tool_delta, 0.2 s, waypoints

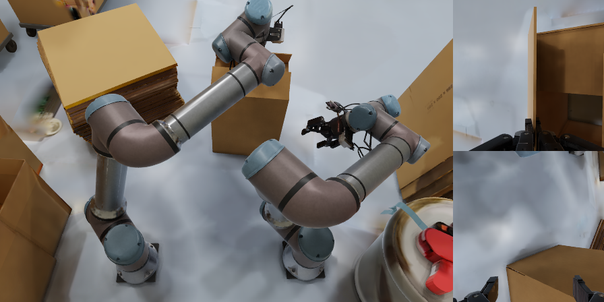R 321 957 715, -62 77 16, -74 -64 19, 87. L 107 758 960, 4 86 50, -9 50 -86, 4. Camera 1211, 1 82 57, 100 -1 0

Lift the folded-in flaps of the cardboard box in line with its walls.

R500500500500500500501 L500497497500500500496
